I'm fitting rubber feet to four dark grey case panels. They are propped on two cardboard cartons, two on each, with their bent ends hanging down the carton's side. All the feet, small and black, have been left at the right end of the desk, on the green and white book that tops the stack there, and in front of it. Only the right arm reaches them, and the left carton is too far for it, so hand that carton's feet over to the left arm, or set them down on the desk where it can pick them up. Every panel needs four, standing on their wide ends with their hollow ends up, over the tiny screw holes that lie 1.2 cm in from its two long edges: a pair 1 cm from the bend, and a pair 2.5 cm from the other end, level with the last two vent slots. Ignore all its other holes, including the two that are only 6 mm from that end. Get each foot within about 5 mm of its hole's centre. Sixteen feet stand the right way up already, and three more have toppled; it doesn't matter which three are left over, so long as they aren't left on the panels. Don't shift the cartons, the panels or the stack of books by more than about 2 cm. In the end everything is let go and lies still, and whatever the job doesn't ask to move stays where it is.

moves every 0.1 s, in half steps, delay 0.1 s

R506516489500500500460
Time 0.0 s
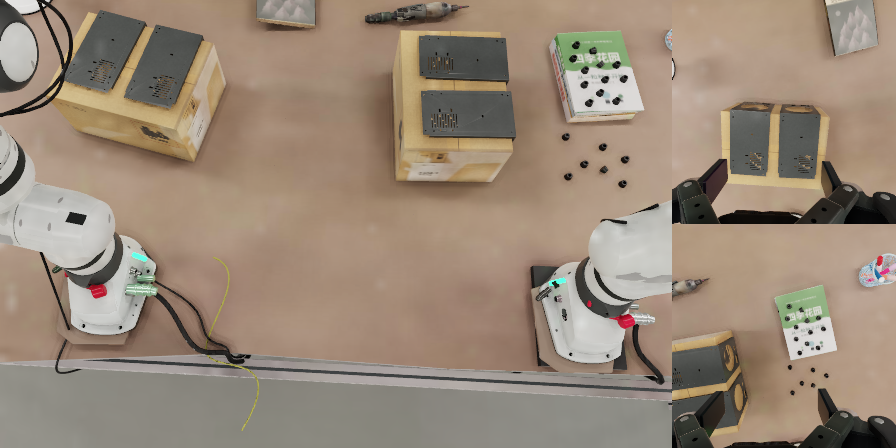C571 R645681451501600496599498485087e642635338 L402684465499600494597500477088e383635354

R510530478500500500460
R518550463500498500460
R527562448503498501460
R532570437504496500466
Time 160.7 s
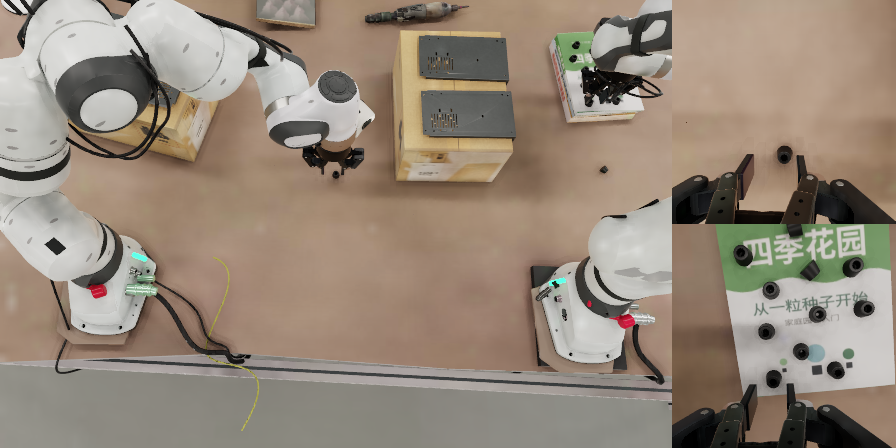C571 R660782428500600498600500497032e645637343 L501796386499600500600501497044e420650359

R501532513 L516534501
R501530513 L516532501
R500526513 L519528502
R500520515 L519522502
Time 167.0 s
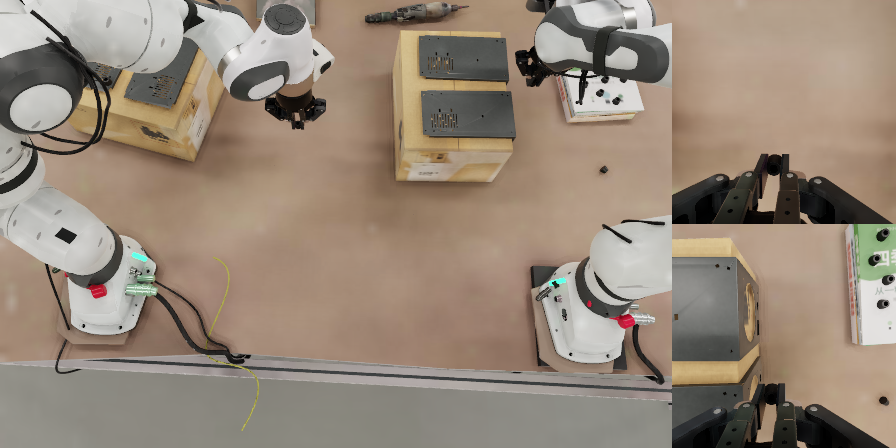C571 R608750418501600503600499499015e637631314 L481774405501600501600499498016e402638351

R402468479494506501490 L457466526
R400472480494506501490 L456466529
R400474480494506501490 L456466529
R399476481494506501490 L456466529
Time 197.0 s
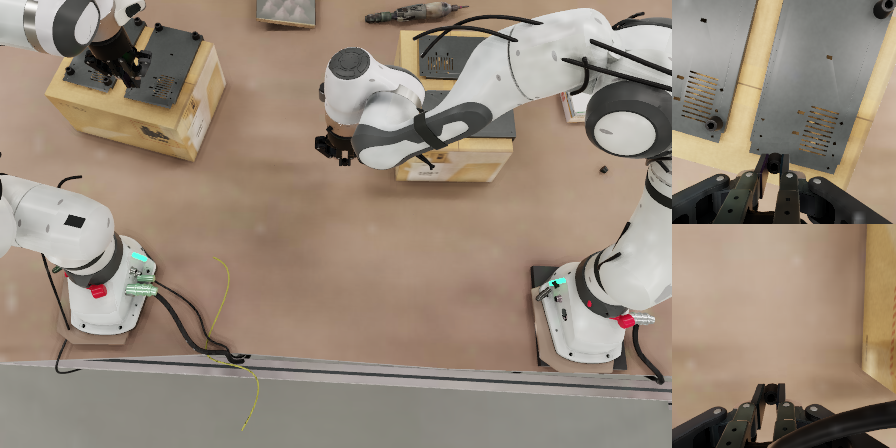C571 R508782385501600498600499499016e602652351 L394749415501600498600499499016e371632309

R468574506 L474532525
R470562507503504503490 L480530524
R475554507503504503490 L485528525
R475548507503504503490 L487524524
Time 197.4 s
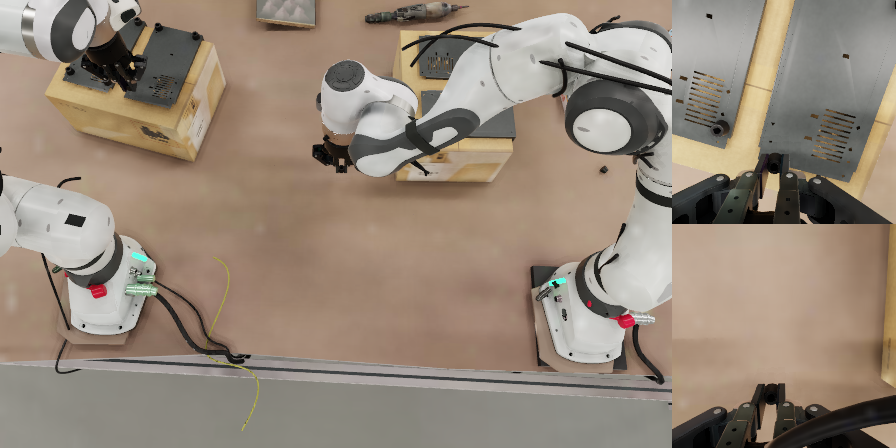C571 R506790385501600498600498499016e599657354 L391753415501600499600499499016e372632311

R477544506503504503490 L487522524
R478542506503504503490 L487518524
R478542506505504502490 L487518524
R478542506505504502490 L487518524
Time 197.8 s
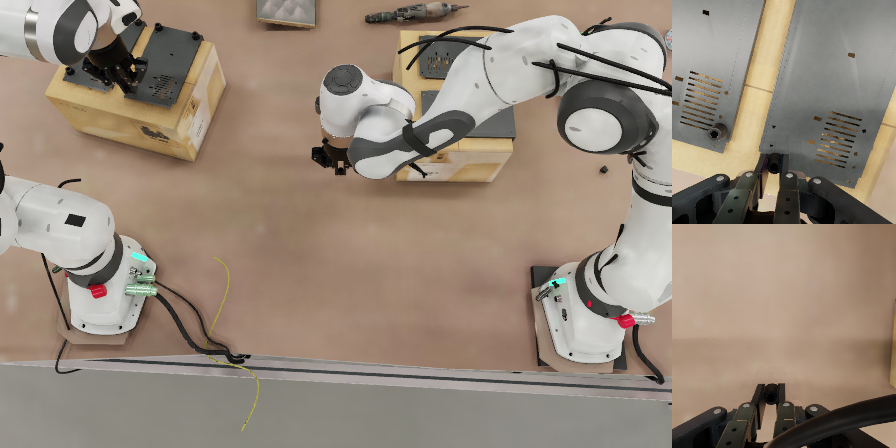C571 R506793385502600498600498499016e597659355 L391755415501600498600499499016e372631312

R478540506503504503490 L489518523
R479534503503504503490 L488514521
R480530505504504505490 L490512520
R481526507504504505490 L490508522
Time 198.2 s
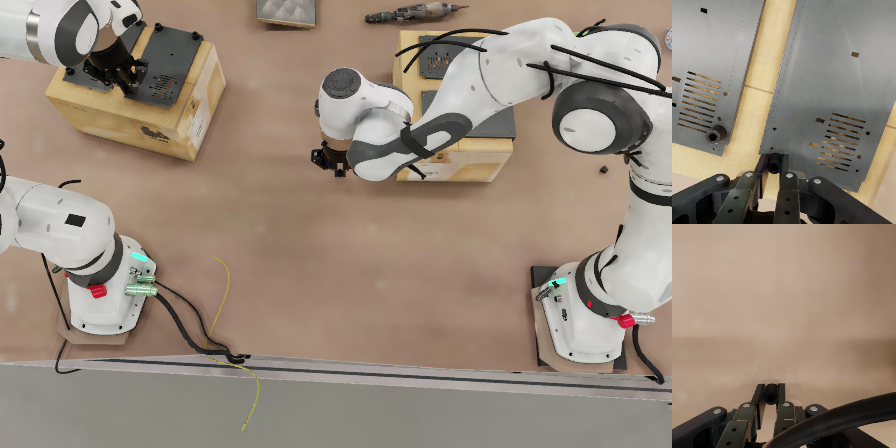C571 R505796385502600498600498499016e596660355 L390756415501600498600499499016e372631313

R480524505503504503490 L490508522
R482524504503504503490 L490506522
R482524504503504503490 L490506522
R486522502 L491506519
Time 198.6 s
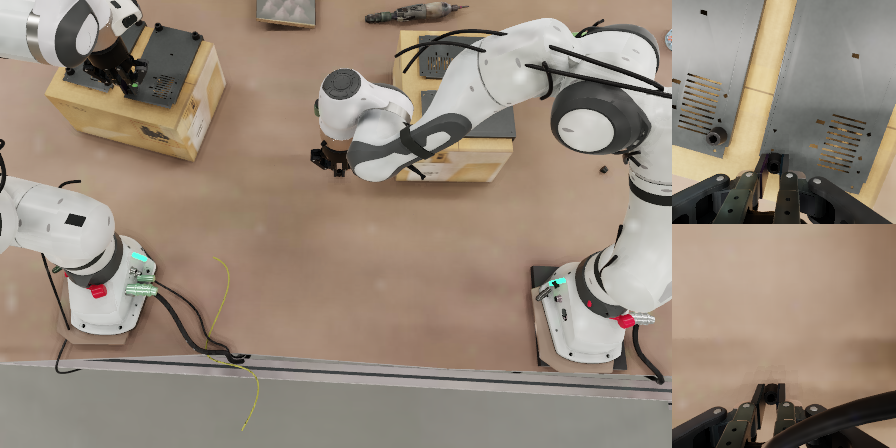C571 R505796385501600499600499498016e596661355 L390757416501600499600499498016e372631314

R490518502 L493504514
R495508503 L498500510
R497500503 L502498508
R499496503 L503496505
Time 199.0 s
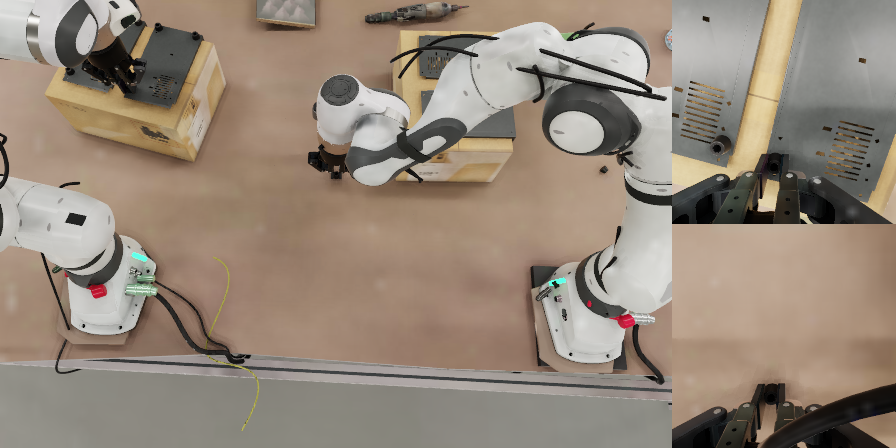C571 R503799385500600499600500497016e594663356 L389758418500600499600500497016e373631316

R501494502 L503496503
R504496498
R504498498
R505498497
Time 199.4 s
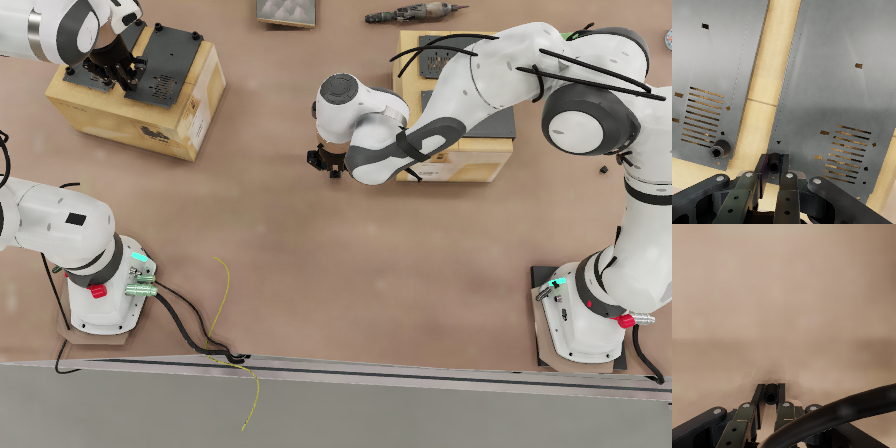C571 R502799386500600500600500497016e594663356 L389757419500600500600500496016e373631316

R505498497
R505498497 L500500496
R505498497
R505498497
R505498497 L500500496
R505498497
R505498497
R504498498
R504496498
R502496499
R502496499
R502496499500500500528 L500498500500498500529
R502498499500500500528 L500498500500498500529
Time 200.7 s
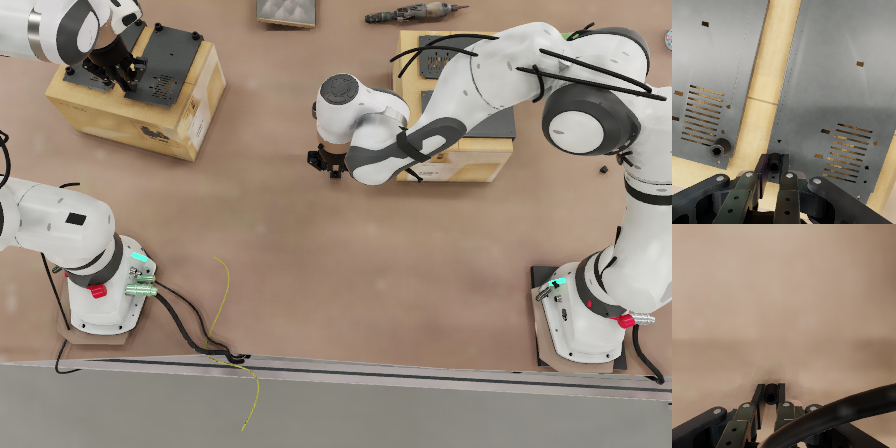C571 R503799386500600500600500497016e594663356 L389757418500600499600500496016e373631316

R502498499500500500527 L500498500500498500529
R502500499500500500519 L500498500500500500519
R500500500500500500511 L500498500500500500509
hold
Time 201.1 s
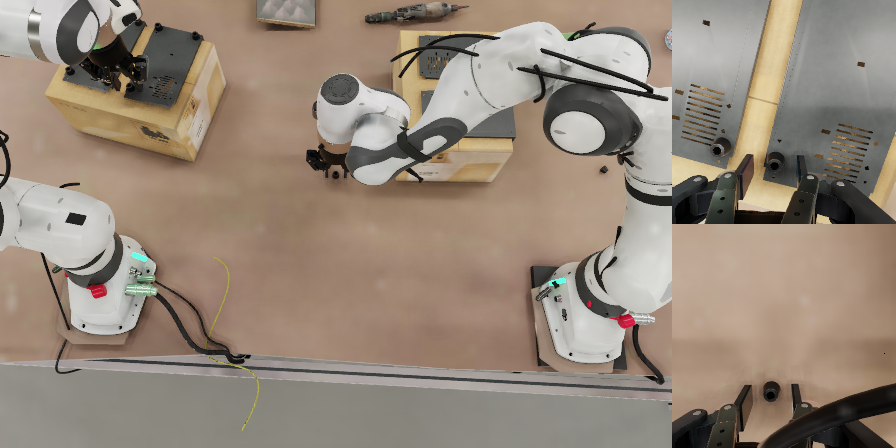C571 R503799385500600500600500497042e594662356 L389757418500600499600500497045e373631316

hold
hold
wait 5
R501474502500500500489 L504482498
R501446502500500500489 L508466498
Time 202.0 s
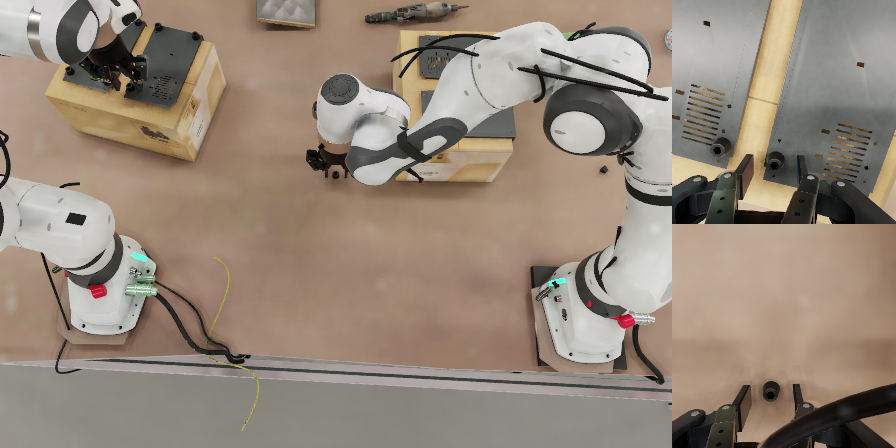C571 R503799385500600500600500497042e595662355 L389757418500600499600500497045e373631316

R506420504500500500491 L520454495
R514400502 L532448492
R520402500 L537454490
R529404500 L548462485
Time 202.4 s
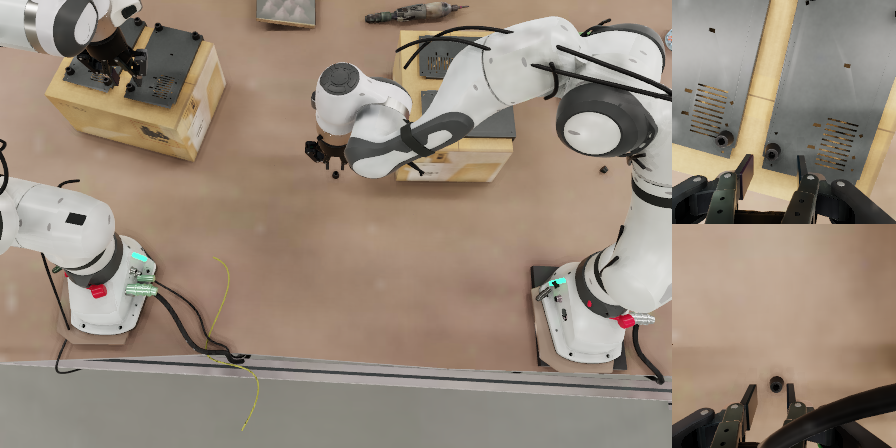C571 R502789387500600502600500496032e597657353 L391751418499600499600501497045e373631312

R534408502495498498500 L558470482
R536416501495496498500 L562478482
R542418505495496498500 L568484480
R546418510496496500500 L570488481
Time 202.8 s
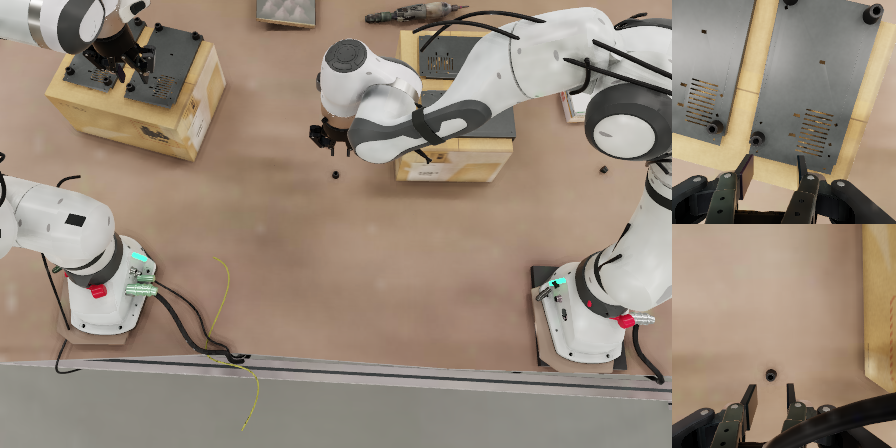C571 R506775389500600502600500495032e603651349 L397746416498600500600502497045e373632308

R548424509494496501500 L569490482
R554426512494496501500 L570494481
R561428514496494500500 L570496481
R560434514496494500500 L569498482
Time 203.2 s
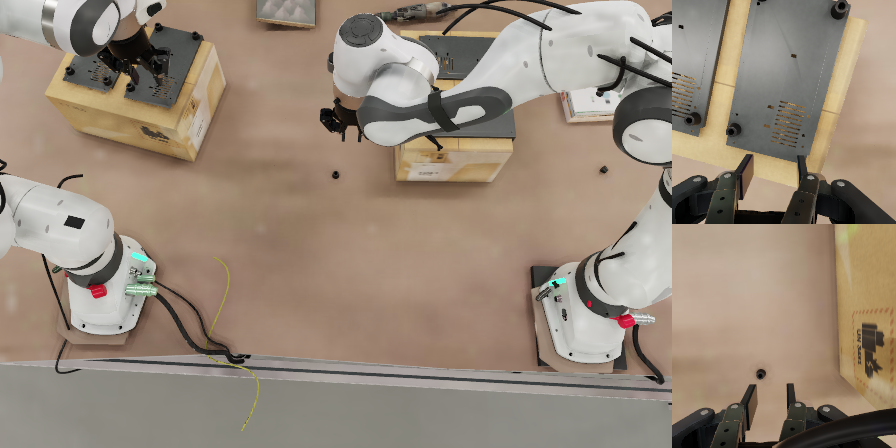C571 R512764393501600502600499495032e609645344 L405744413498600500600502497045e373632307

R567438516496494500500 L569500482
R571440516496496502500 L570502481
R569446517495496503500 L569504482
R575452518496496502500 L570508481
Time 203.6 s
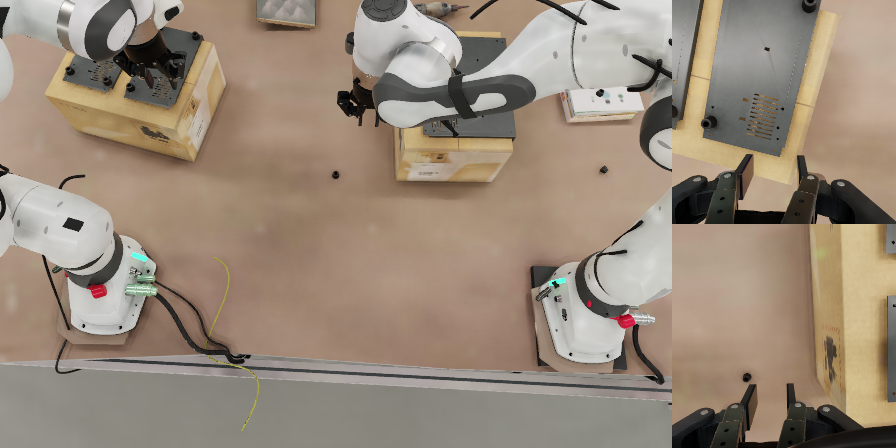C571 R521755397501600502600499495032e616640339 L413744411498600500600502497045e373632307

R579456519496494502500 L573510482
R576462518496494502500 L570512485
R582466520496494502500 L573518486
R585468522496496502500 L575522490
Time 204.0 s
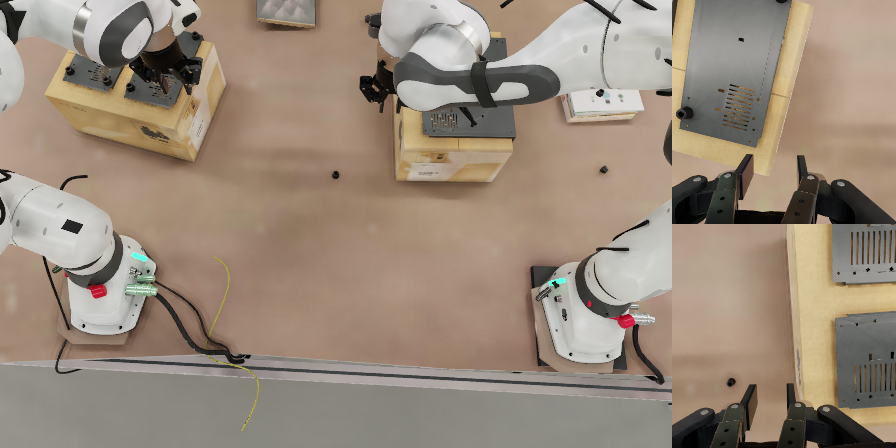C571 R532749402501600502600499495032e621637334 L421744407498600501600502497045e374632307

R580472520496496502500 L573524491
R584476521496496502500 L576528493499500494500
R586480520496494502500 L579530494499500494500
R581484518497494503500 L574530494499498494500
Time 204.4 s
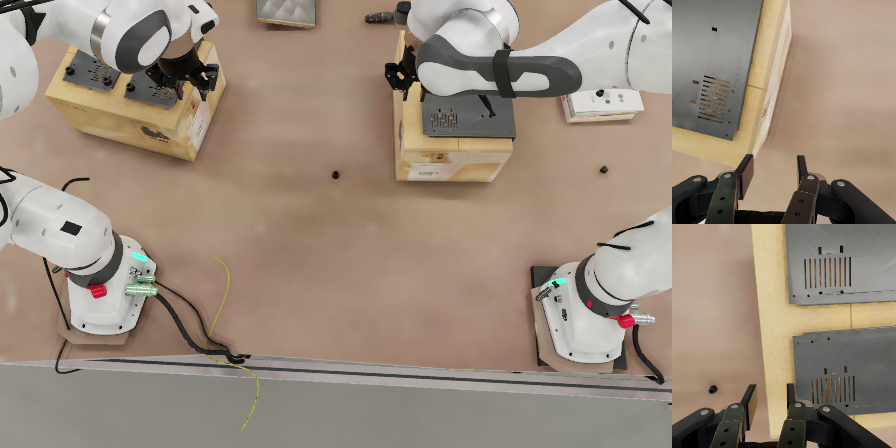C571 R545745406502600501600498495032e625634328 L429746405497600500600503496045e375632309

R583486517497494503500 L576532493497498495500
R585488518497494503500 L577534495497498495500
R580490516497494503500 L574534494499498494500
R583494517497494503500 L576536493499500494500
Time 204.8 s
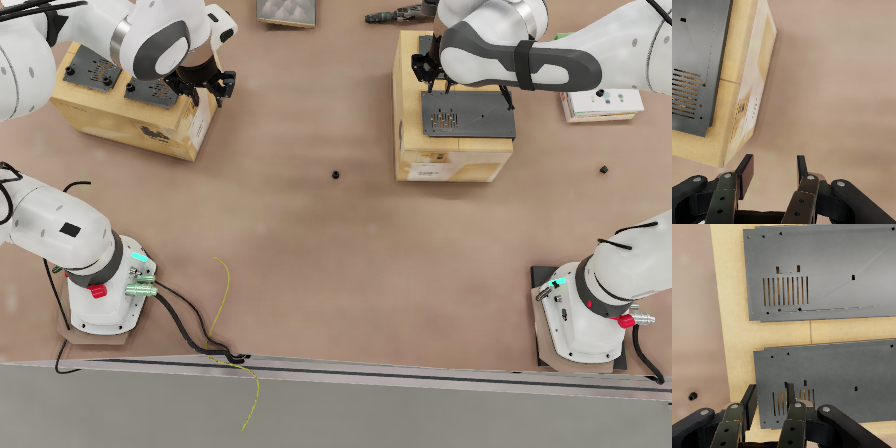C571 R558744410502600501600498495032e629633324 L437748403497600500600503497045e377631312

R585498516497496503500 L576538493497500493500
R578498517497496503500 L574536492497498493500
R581502518498494505500 L575538492497498493500
R581502518498494505500 L575540492497498495500
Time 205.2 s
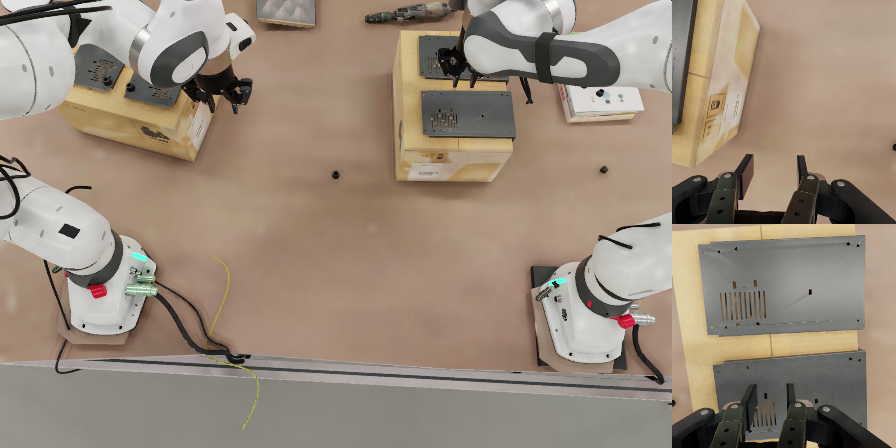C571 R571744414503600501600497495032e632632321 L445752401497600500600503496045e380631316

R576504518498494505500 L574538492497498495500
R577506519500494504500 L575540492497498495500
R578508521501494506500 L575542492499500494500
R572510522501494506500 L572540493
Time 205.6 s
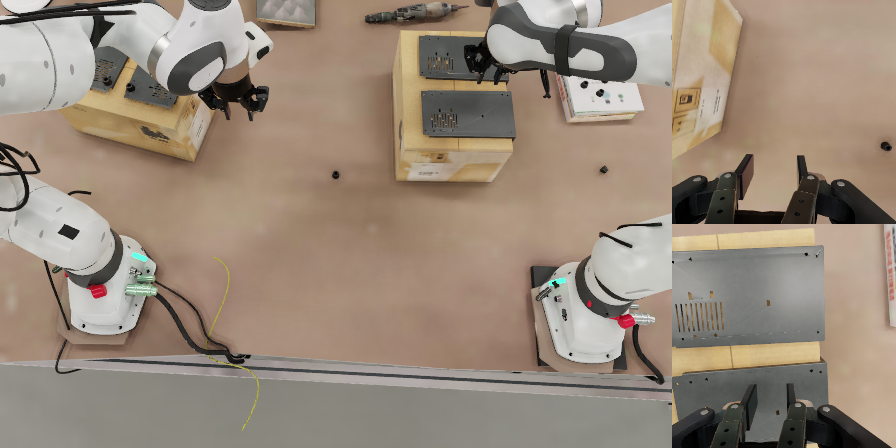C571 R585745416503600499600497495032e634632319 L453755398498600500600502497045e384630321

R575512525501496506500 L571542491
R576514527503496505500 L572542493
R572514526503494507500 L566542496
R575516529504494505500 L568544495
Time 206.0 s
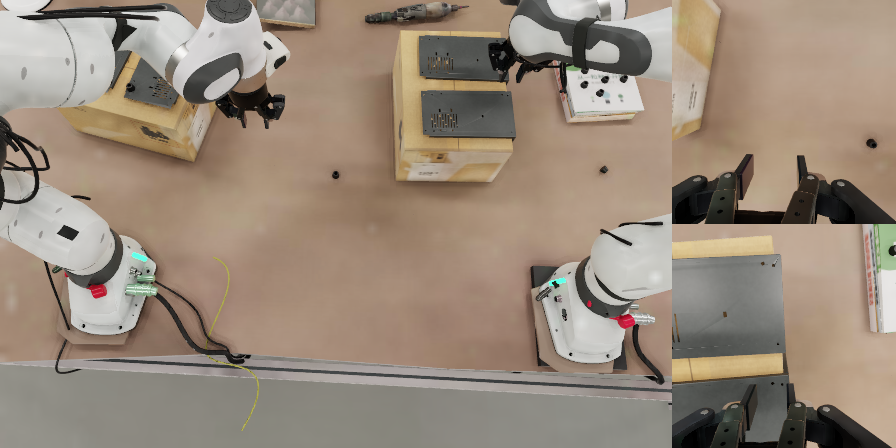C571 R598747419503600498600497495032e636632318 L461759396499600500600501497045e387630326

R579518528504494505500 L568544495
R574516527504494505500 L566544496
R580518529504494505500 L568544495
R582520530503494503500 L570546494
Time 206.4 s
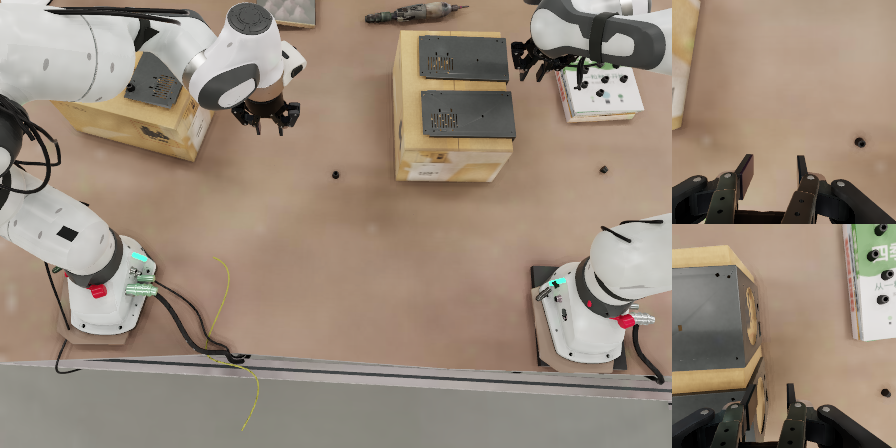C571 R610750421501600498600499494032e637631318 L468763394499600500600501497045e391631332

R579520532503494503500 L567546493
R579524534503494501500 L569548492
R583528537504492500500 L569550492
R579530538504492500500 L567548493
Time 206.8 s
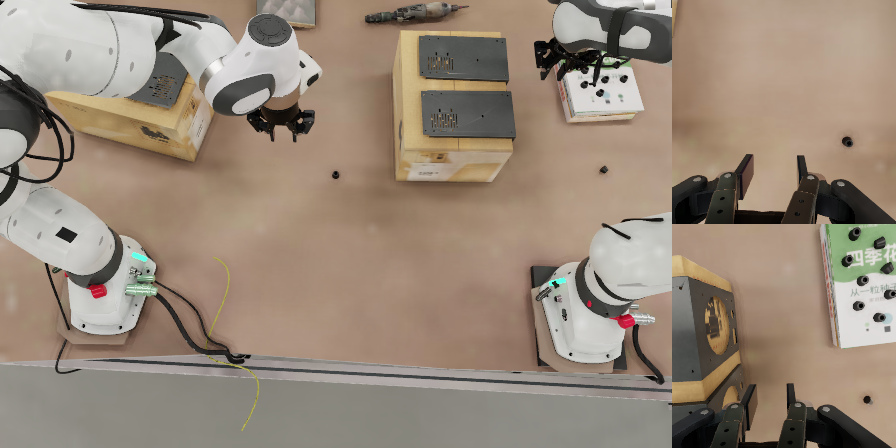C571 R622752423500600498600500494032e639631319 L475767392499600500600501497045e395633337

R582534539503492501500 L566550491
R585536540503494501500 L568552491
R580536540502494499500 L566550491
R583538541502494499500 L566554491
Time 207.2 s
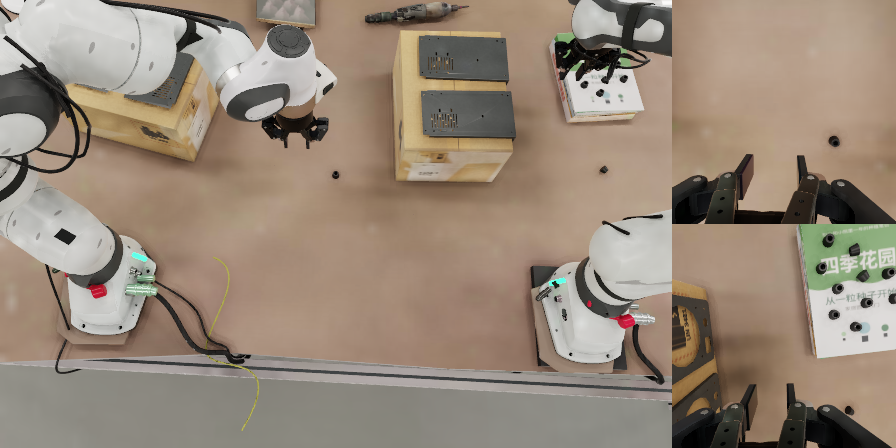C571 R635755426500600499600500494032e640632322 L482771390498600500600502497045e400635343

R584540545502492499500 L568556491
R581538546502492499500 L564556490
R584542549502492499500 L562560491
R587546550504494498500 L562562491
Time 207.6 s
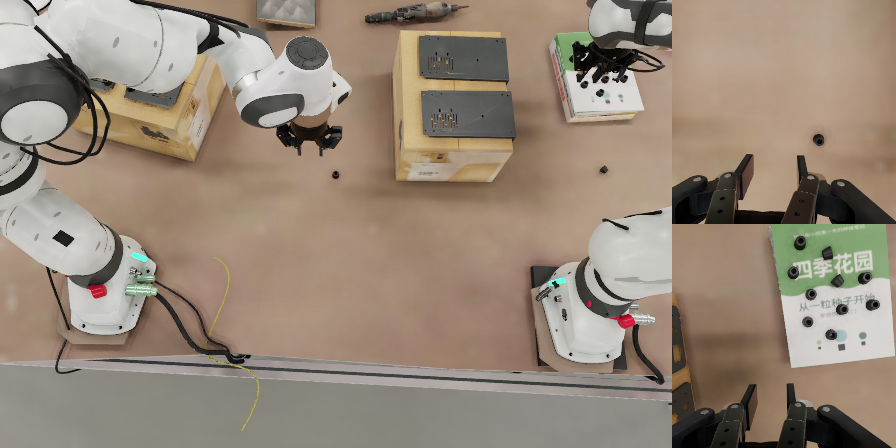C571 R646760428500600499600500494032e642633327 L490776388499600500600501497045e405638348

R582548548504494498500 L557562496
R579556547502494499500 L556564496
R571558544502492499500 L550566499
R562556544502492499500 L546564499
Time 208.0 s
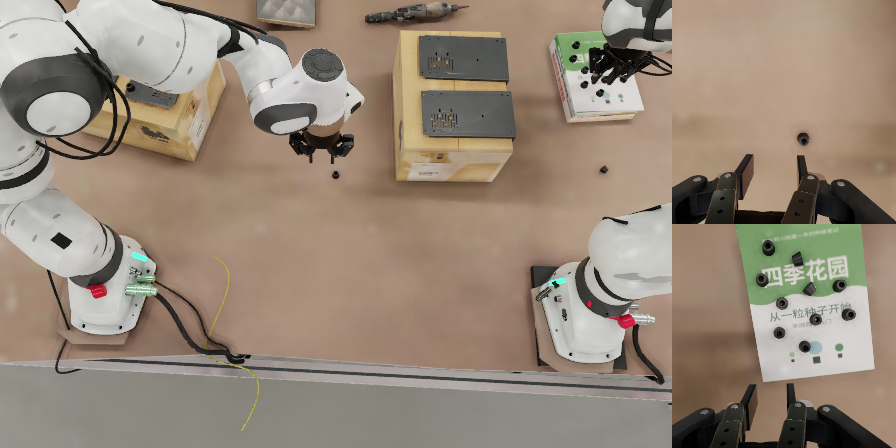C571 R658766430500600499600500494032e644634333 L496782386499600500600501497045e410642353

R551550543502494499500 L539558499
R538546540503494501500 L533552500
R528542538503494501500 L528548503
R522538534503494501500 L521544503
